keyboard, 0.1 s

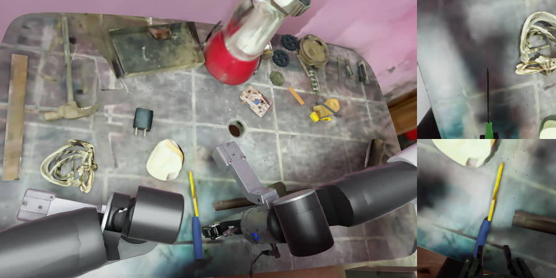R 243 633 64, -10 99 4, 93 8 35, 30. L 76 639 59, 9 99 6, 14 -7 99, 12. Camera 703, 32 88 35, 94 -34 0

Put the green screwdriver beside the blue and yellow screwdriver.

R> d10 r1 w5 q7 z6 L> d6 s2 e7 j1 x12
